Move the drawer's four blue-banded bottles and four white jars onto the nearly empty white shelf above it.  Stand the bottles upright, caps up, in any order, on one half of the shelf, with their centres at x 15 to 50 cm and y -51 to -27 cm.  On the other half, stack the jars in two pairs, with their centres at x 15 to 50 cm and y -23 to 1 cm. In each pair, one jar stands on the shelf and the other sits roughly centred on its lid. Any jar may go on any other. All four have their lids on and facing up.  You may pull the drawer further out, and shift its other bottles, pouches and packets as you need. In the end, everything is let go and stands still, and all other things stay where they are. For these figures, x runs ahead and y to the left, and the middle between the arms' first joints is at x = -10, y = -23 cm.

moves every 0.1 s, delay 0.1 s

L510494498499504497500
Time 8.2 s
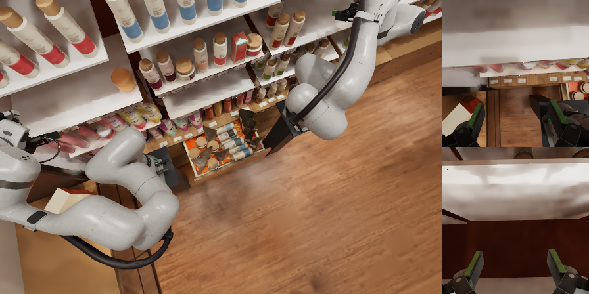C575 R637682464467553578408501461091e580655322 L332684308483588544593500536090e445671234

L521487496499508495500
L534480497498513493500
L541473499498517493500e494489500
L541472501498518494500e494487500
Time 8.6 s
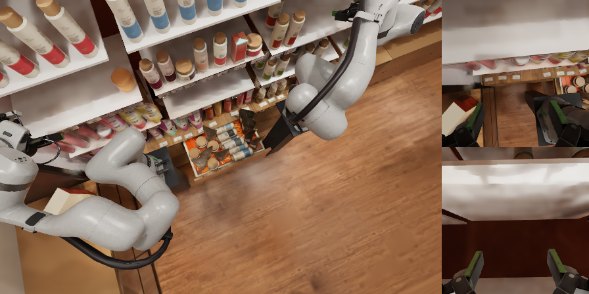C575 R637682464467553578408501461091e580655322 L338683307490590543595496530090e444671234

L542473502497519495500
L543476502495520495500
L539479503495519495500
L540480505495520495500e488485497
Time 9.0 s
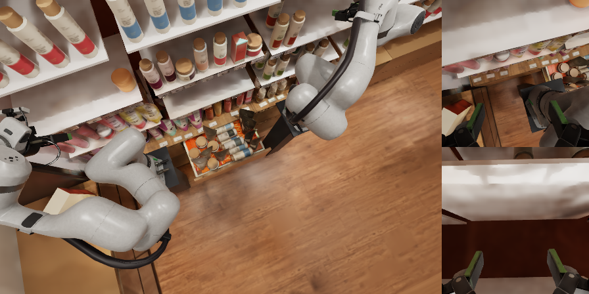C575 R637682464467553578408501461091e580655322 L351677307502591541599491514090e444670234

L542480506495522495500e488485497
L537482505496519496500
L539483505495520497500
L542484506495521497500
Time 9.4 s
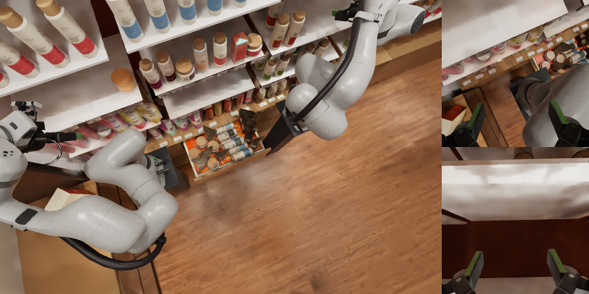C575 R637682464467553578408501461091e580655322 L363673308513592536599487497090e442668233

L537486506496519498500
L539488507496520498500e490491496
L542489509496522499500e490492497
L539490508496520499500
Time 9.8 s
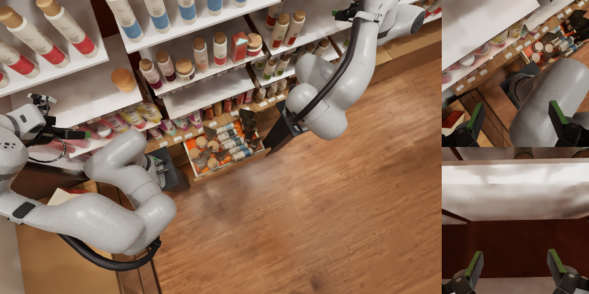C575 R637682464467553578408501461091e580655322 L374671310521593529597485479090e440667232

L540492510496519500500
L542494512496520500500
L541495512496520500500
L543499514497520501500
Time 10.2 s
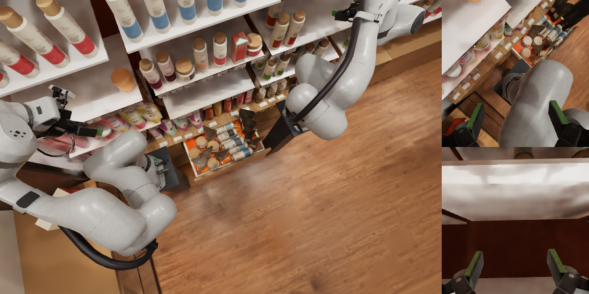C575 R637682464467553578408501461091e580655322 L386670314526594522592484463090e439667232

L544502516497520501500e490499494
L546506517498520501500e492500494
L534507512498515501500
L533511513499514501500
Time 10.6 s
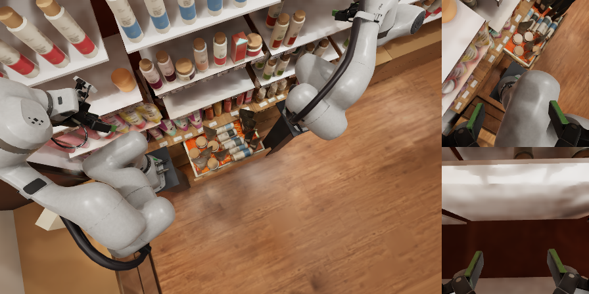C575 R637682464467553578408501461091e580655322 L399669319527595515584484448090e437666230

L535514514499514501500
L540518517500516501500
L532516513500513501500
L531520514501512502500
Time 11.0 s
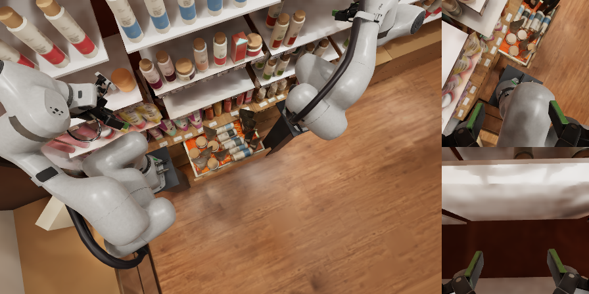C575 R637682464467553578408501461091e580655322 L409673323528596509577483439090e437666230

L533522515502512501500
L537526517503513501500
L529522513503511501500e486512487
L529525512503510502500e484514485
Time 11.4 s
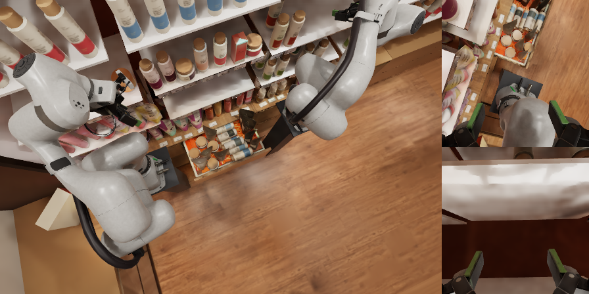C575 R637682464467553578408501461091e580655322 L418678328527596505570483431090e436667229

L531527511504510501500
L536531512504511501500
L529526509504508501500
L528528508504507501500e484518485
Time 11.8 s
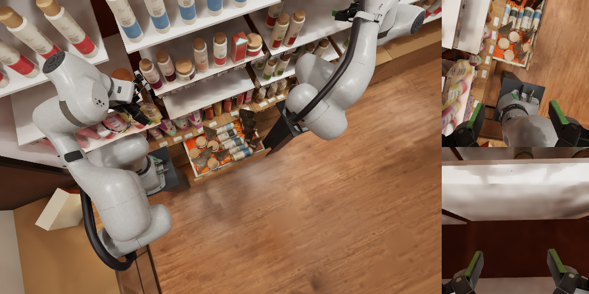C575 R637682464467553578408501461091e580655322 L427684332527596502563484424090e433667227

L529529507505507501500e482519484
L534533508505508501500
L528528504505506501500
L528528503505505500500
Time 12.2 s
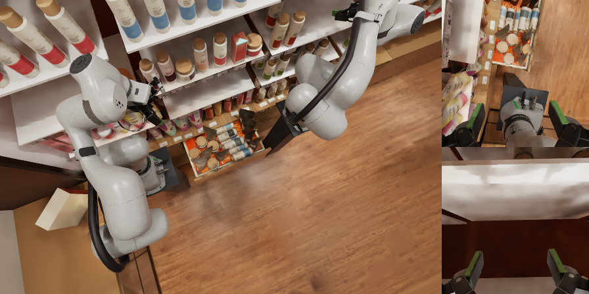C575 R637682464467553578408501461091e580655322 L436692335525597501557486419090e430668225

L529528503506504500500e476518483
L533531504506504500500e472517483
L526526502506503500500
L528527498505503499500
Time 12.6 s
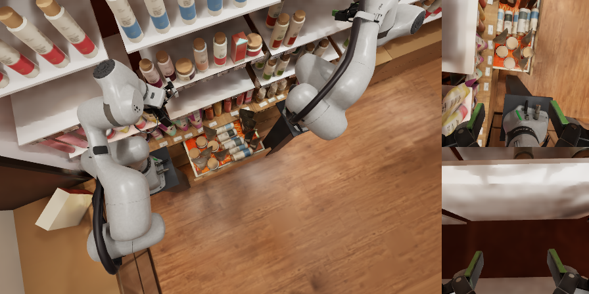C575 R637682464467553578408501461091e580655322 L444700337524597502553488416090e426670223

L530527498506503499500
L534530499506503499500e471513486
L525525500506502500500e470508488
L526525496506502499500
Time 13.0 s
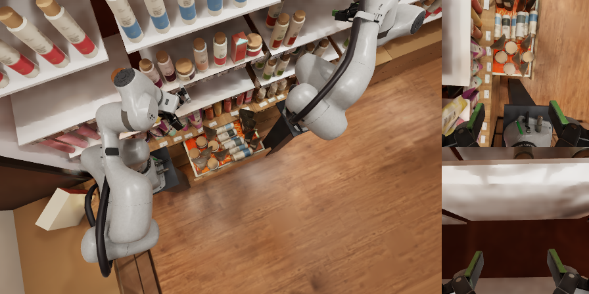C575 R637682464467553578408501461091e580655322 L454708337523597504549492413090e421671221

L530526493506502497500
L534529492506502497500
L525524494505501498500e469503492
L522522493506500498500e466503492
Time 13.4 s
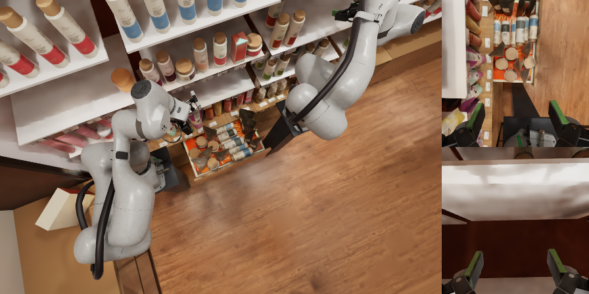C575 R637682464467553578408501461091e580655322 L463716336524597507546496411090e414673218

L520519492506500497500
L521519489504501496500
L518519490504501496500e468496496
L514515493503500497500e472493498
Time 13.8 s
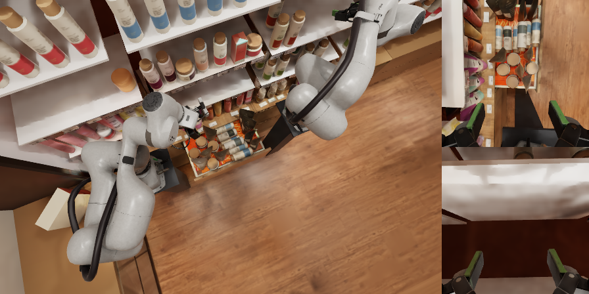C575 R637682464467553578408501461091e580655322 L469722334524596513545501411090e408675216

L509510495502500497500
L508509493500500497500
L507509494500500496500
L506509494501500496500e477489501
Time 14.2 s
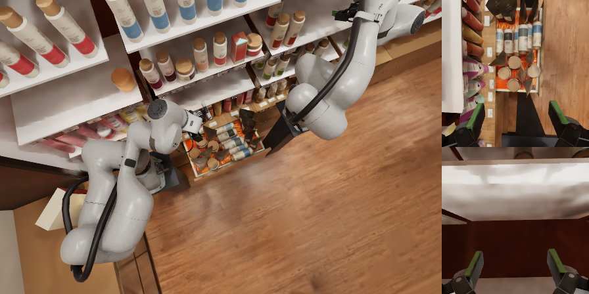C575 R637682464467553578408501461091e580655322 L472725333525596516545503411090e403675215

L505509494501500496500e475490501
L506509492501500496500
L506510491500500496500
L504508493500500497500
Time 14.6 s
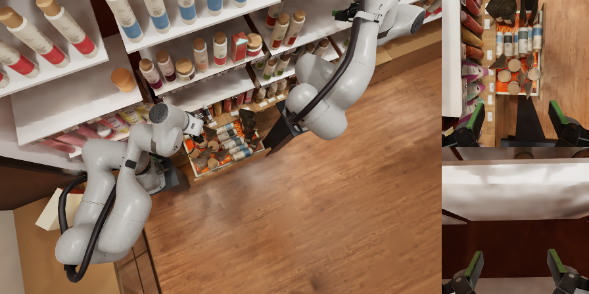C575 R637682464467553578408501461091e580655322 L474727332526595518544505410090e400674215

L502505495e483492502
L501503497e486491502
L500502497
L500502497
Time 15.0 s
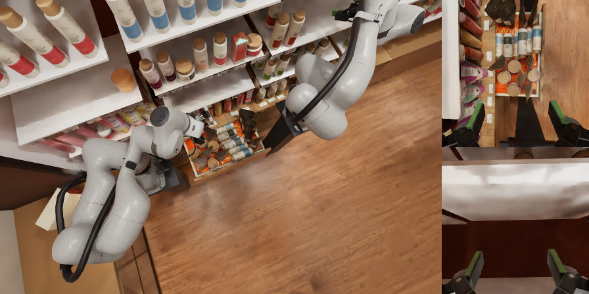C575 R637682464467553578408501461091e580655322 L475728332527594519544505410090e397674215

L499502497
L500501497
L500500497
L501499498
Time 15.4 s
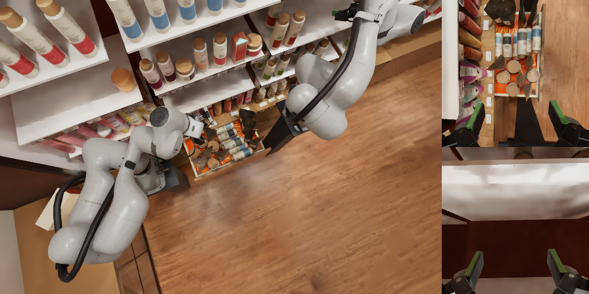C575 R637682464467553578408501461091e580655322 L475729331528594518545505411090e396672216

L501498499
L501498500
L500498501
hold
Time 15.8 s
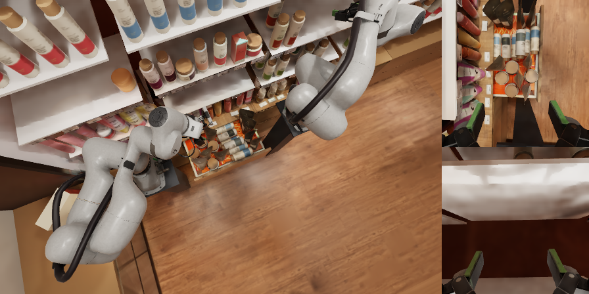C575 R637682464467553578408501461091e580655322 L475729331529594518545503411090e394672216

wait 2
Le500501500
L499500499500499501500e498497501
L499499497499498502500e495492502
L498498495499497503500e491485505
L497497492499497505500e486476508
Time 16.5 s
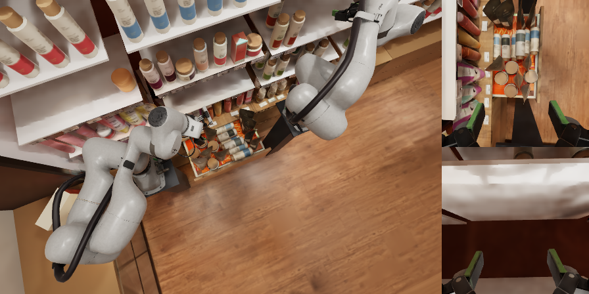C575 R637682464467553578408501461091e580655322 L475729331529594518546503411090e394671216

L497496489498497507500e481467513
L499495487498497508500e479458517
L501494487498496509500e478451522
L503492488498496509500e479446528
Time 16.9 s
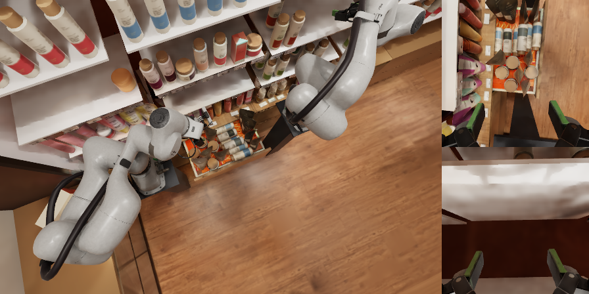C575 R637682464467553578408501461091e580655322 L473728329523596518549504413090e389665218

L504491490499496509500e480442533
L507490492500496509500e481440539
L509490494501496509500e483438545
L513490496501497509500e487438550
